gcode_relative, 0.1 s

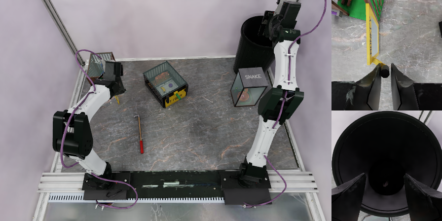R 600 -446 327, 90 -21 -39, -23 -97 0, 60. L 418 276 144, 66 21 -72, 31 -95 0, 13. Camera -176 1 949, 50 4 -86, 0 -100 -4

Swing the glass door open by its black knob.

T1 G91 G1 X0.0 Y0.0 Z0.0 A0.0 B0.0 C0.0 S60.5
T2 G91 G1 X2.4 Y-2.4 Z0.0 A0.0 B0.0 C0.4 S0.0
